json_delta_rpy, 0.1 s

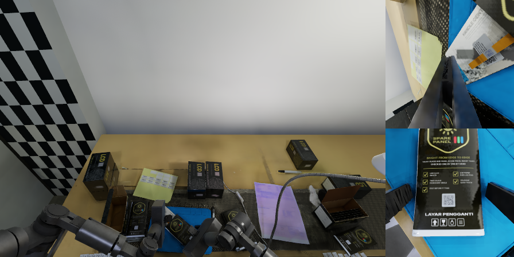R 366 1 20, 32 40 -86, 78 -62 0, 96. L 471 138 46, 71 0 -71, -71 -1 -71, 0. Base. Camera 59 0 953, 75 -1 -66, 0 -100 1

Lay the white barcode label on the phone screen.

{"left": {"position": {"x": 0.1, "y": 1.1, "z": -4.1}}}
